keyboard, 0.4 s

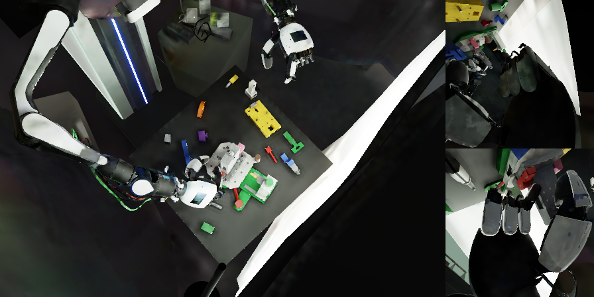R -30 1158 274, 58 14 80, -73 -33 59, 27, tips 37 101 69, 39 49 74, 22 74 5, 36 74 -9, 47 74 -25. L 173 1098 555, -57 46 -68, 67 -22 -71, 61, tips 43 -115 77, 41 -28 81, 28 -73 16, 41 -70 3, 56 -67 -11. Camera 1244, 0 96 27, 100 0 0

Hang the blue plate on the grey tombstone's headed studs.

R> a27 r19 s18 k9 q8 l1 z9 L> x2
